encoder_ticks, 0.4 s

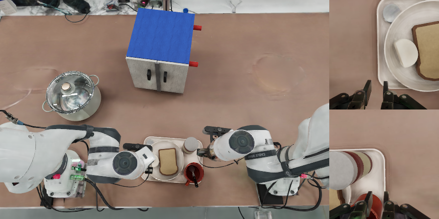R joints 99 -18 -17 -168 -15 157 102, 23 -169 118, 1 9 -100, -8 -99 -9, 21. L joints -61 -5 -37 -158 -7 155 -85, -38 140 91, 0 0 -100, -8 -100 0, 21. Camera -89 23 1036, 35 0 -94, -1 -100 0
3180,1846,1851,142,1875,3831,3213,21,1356,1992,1629,249,1972,3808,1076,21

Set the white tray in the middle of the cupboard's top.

3195,1910,1842,149,1892,3886,3206,20,1356,1992,1629,249,1972,3808,1076,20
